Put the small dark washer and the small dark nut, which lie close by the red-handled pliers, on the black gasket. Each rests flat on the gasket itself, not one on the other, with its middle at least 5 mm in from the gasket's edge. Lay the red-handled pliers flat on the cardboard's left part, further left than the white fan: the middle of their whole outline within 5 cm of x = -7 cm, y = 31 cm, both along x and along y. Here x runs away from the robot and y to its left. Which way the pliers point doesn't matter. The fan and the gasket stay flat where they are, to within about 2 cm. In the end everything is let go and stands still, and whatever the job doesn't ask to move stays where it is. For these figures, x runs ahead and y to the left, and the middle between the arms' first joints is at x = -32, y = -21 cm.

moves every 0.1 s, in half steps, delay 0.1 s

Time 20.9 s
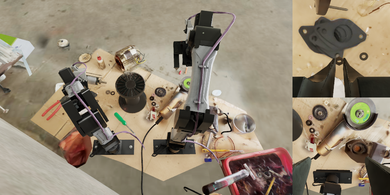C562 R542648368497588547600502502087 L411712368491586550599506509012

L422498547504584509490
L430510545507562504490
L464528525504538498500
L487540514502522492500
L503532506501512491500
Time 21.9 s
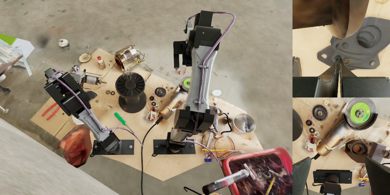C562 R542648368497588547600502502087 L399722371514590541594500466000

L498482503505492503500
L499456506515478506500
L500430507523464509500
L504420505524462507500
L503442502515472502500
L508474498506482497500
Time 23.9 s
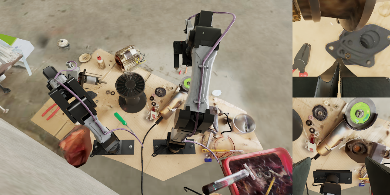C562 R542648368497588546600502502087 L398713372501586551599508485000

L504492500
L504494500
L504494500
L502494501
L502496501
L502496501
L502496501
L502496501
L502496501
L502496501
hold
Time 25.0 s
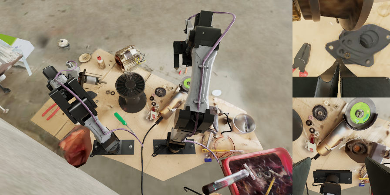C562 R542648368497588546600502502087 L399712372501586552599508485000

hold
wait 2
L502508501499500497530
L503514499498500496530
L506530497495500493521
L507544495492500490500
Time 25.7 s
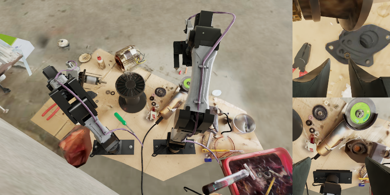C562 R542648368497588546600502502087 L399712372500586552599508486029

L511552493489500487500
L512558491487502486500
L512554491489502487500
L512550491489502487500
L512544491490502489500
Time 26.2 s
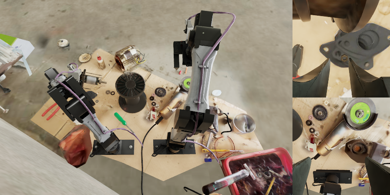C562 R542648368497588546600502502087 L400718371504588548599503486030

L511538493492502490500
L510530494493502492500
L509526496495502493500
L507524495495502493500
L507524495495502493500
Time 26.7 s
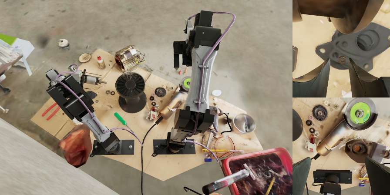C562 R542648368497588546600502502087 L400720371506589546599501485030

L507524495495502493500
L506522497497502494500
L506522497496502495500
L506522497496502495500
L507522495496502495500
L506520497497500494500
L506520497497500494500
L506520497496500495500
L506520497496502495500
L505520496496502495500
L504518498496500495500
L504518498496500495500
L504518498496500495500
L504518498496500495500
L504518498496502495500
L504516498
L501510498
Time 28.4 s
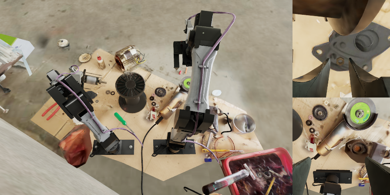C562 R542648368497588546600502502087 L401722371507589545599499486030

L500506500
L500506500
L500506500
L500506500
L500506500499502497470
L501504498499500497470
L503504499499500497487
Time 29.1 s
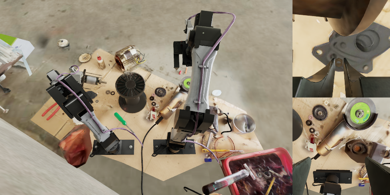C562 R542648368497588546600502502087 L401722371507589545599499485013

L501504498499500497489
L501504498499500497489
L500504500499500497489
L500504500
L501504498
L500504500
L500504500
L500504500
L500504500
L500504500
L500504500
L500504500
L500504500
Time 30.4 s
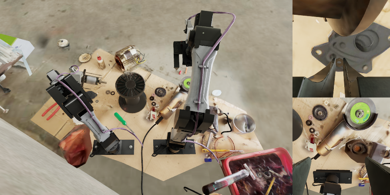C562 R542648368497589546600502502087 L401722371508589544599499485012

L500504500
L498484503505500503490
L493466508509500508490
L488450512513500510490
L483434518515500514490
L475434523517500515490
L470438527515500514490
L476458521511500509490
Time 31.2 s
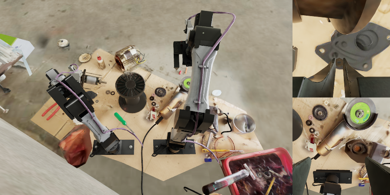C562 R542648368497589546600502502087 L401719371506589546599501485012

L482476515506502506490
L492498507502502501490
L495514504499500497490
L496518502498500496490
L496516502499500497490
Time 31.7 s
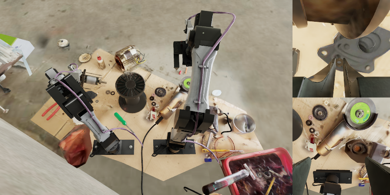C562 R542648368497589546600502502087 L400721372507589545599499485012

L493506505
L493504505500502500490
L494504506
L494504506
L493504505
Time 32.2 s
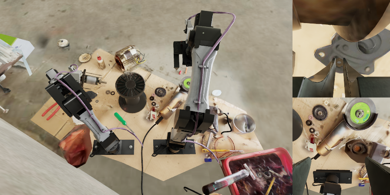C562 R542648368497589546600502502087 L400722372509590543599497485012

L494504503
L493504505
L493504505
L493504505
L494504503
L492496507505500503524
L489486507507500504524
L488482509508500507519
L474480513509502517500
L470470515509502519500
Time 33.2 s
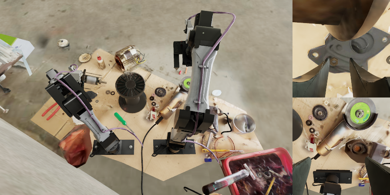C562 R542648368497589546600502502087 L402722372513589544599493486033

L469462514511500520500
L484434507513500521500
L489404510522500527500
L530412504523502525500
L573444494518502517500
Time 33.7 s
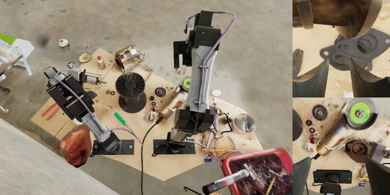C562 R542648368497589546600502502087 L400715374505586551599504485034

L610484483508502507500
L618502476503500502500
L588500480
L560494484503492502500
L524490491504490505500
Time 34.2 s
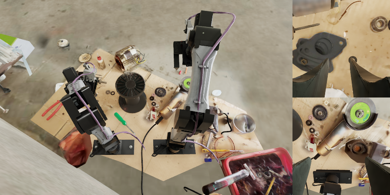C562 R542648368497589546600502502087 L421713372506584555597507479034

L506490494504490505500
L496488495503492506500
L495486497503494506500
L495486497505496507500
L495486497505496507500
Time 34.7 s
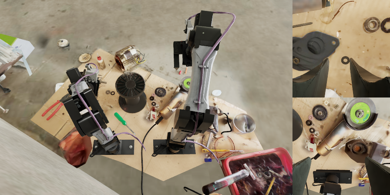C562 R542648368497589546600502502087 L424714371505584554598506481034

L495486497505496507500
L495486497505496507500
L495486497505496507500
L497486498505498507500
L494484499505498507500
L496484500505498507500
L496484500505498507500
L496484500505498507500
L494484499505498507500
L494484499505498507500
L497488498504498505500
L497492498
L497494498
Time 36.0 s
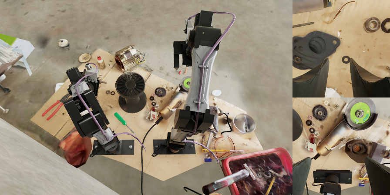C562 R542648368497589546600502502087 L424713371504583555598507482034

L497494498
L497492498
L497492498
L497492498
L497494498
L497492498
L497494498
L497494498
L498496496
L499512495497498501500
L501528491492498498500
L504546486485498494500
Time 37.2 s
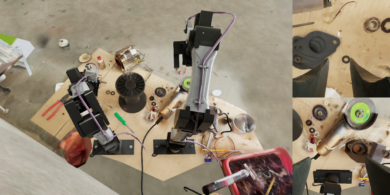C562 R542648368497589546600502502087 L424713371504583555598508482034

L507562481478498490500
L507556481482498492500
L505544484485498494500
L503530488490498497500
L502524489490498497500
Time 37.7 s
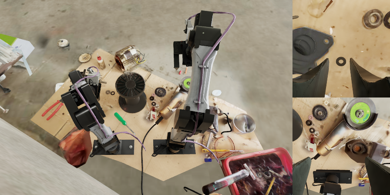C562 R542648368497589546600502502087 L425721369509588547598500481034

L501516491494498499500
L500512493
L499508495
L499508495
L499508495
L499508495
L499508495
L500508496
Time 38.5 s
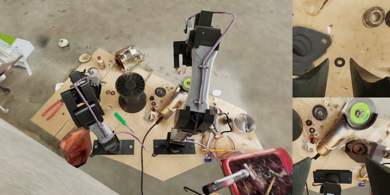C562 R542648368497589546600502502087 L425723368510589545598499482034

L500506496
L500506496
L500506496
L500506496
L500506496
L500506496
L500506496
L500506496497500501466
L501506498497500501466
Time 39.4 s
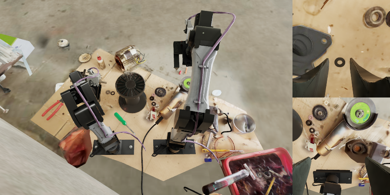C562 R542648368497589546600502502087 L425723368509589545598499482025

L506506497498500499484
L506504497498500499484
L506506497498502496484
L506506497
L506504497
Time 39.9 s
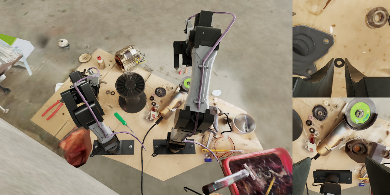C562 R542648368497589546600502502087 L425723368508589545599500483017

L506504497
L506504497
L506504497
L506504497
L506506497
L506506497
L506504497
L502486504503502502490
L499466509510502506490
L490434517521512512490
L482402527528522519490
L461406531524544519490
L444420537517564519490
L421444544513580517490
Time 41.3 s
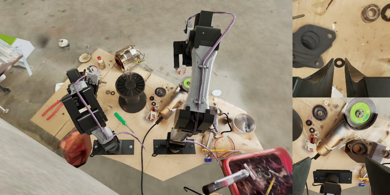C562 R542648368497589546600502502087 L422715368508588548596506473017

L415468543508592514490
L423494541507580508490
L432508541510566506490
L462520529510544499490
L484528519506528494490
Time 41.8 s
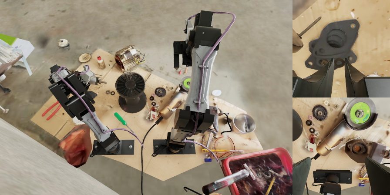C562 R542648368497589546600502502087 L409717370527590534576502435017

L496520514505516491490
L496510514507508492490
L495500516508504493490
L498504515507504492490
L498504515506504494490
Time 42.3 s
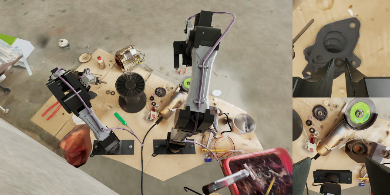C562 R542648368497589546600502502087 L409722370532590529571497430017

L497504512506504494490
L497504512506504494490
L499504513506504494490
L496502514507504495490
L497504512507504495490
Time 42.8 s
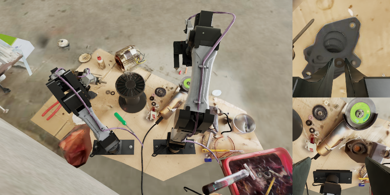C562 R542648368497589546600502502087 L409722370532590529571497430017

L499504513507504495490
L499504513507504495490
L495494516509504496518
L494486518511504497518
L493482519512504500515
L484478528518504506500
L480468530519504507500
L479460532521504508500
L473422538530504515500
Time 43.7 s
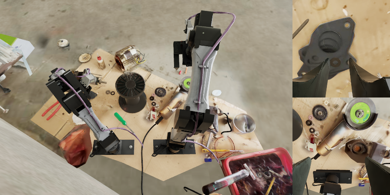C562 R542648368497589546600502502087 L410722369534590528571495430032

L472382539536504521500
L477372535533502519500
L483384529527502513500
L487422522518502506500
L492448518514502504500
